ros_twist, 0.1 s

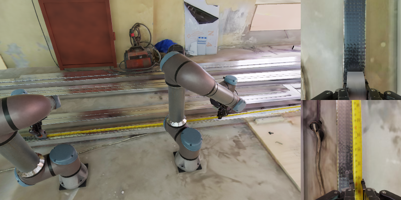R 252 -634 93, 0 1 -100, -100 1 0, 13. L 279 563 99, -1 0 -100, 100 0 -1, 28. Camera -620 -10 1003, 77 -12 -62, -15 -99 0

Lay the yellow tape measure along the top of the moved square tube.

right_twist: {linear: {x: -0.001, y: 0.000, z: 0.056}, angular: {x: 0.00, y: 0.00, z: 0.00}}
right_gripper: {position: 0.000}
left_twist: {linear: {x: 0.000, y: -0.001, z: 0.057}, angular: {x: 0.00, y: 0.00, z: 0.00}}
left_gripper: {position: 0.000}
